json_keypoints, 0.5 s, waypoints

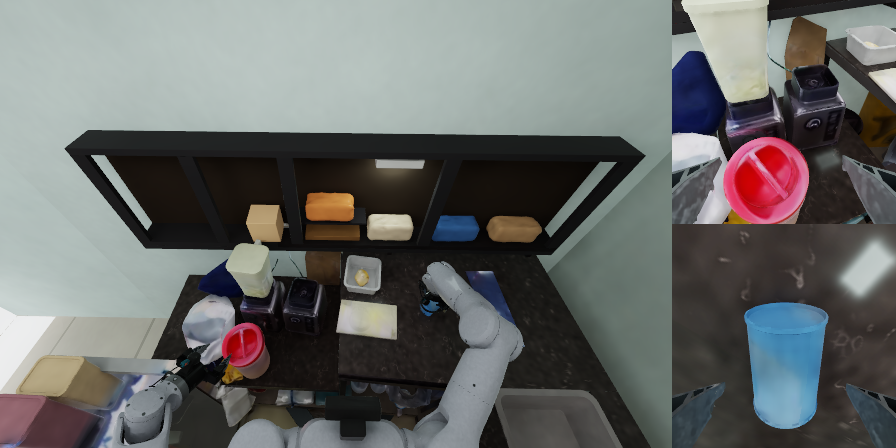R 523 -376 930, 16 -20 -97, 80 60 1, 82. L 256 414 1070, 78 -27 -56, -35 -94 -3, 83. Camera -43 34 2000, 68 1 -73, 1 -100 0
{"right": {"points": [503.4, -352.5, 1046.2, 482.0, -406.7, 929.6, 563.9, -345.9, 930.8]}, "left": {"points": [162.4, 446.5, 1137.1, 238.4, 365.7, 1068.4, 274.2, 461.8, 1071.5]}}

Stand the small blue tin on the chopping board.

{"right": {"points": [504.2, -355.6, 1000.1, 483.6, -409.7, 884.1, 562.3, -351.0, 884.3]}}
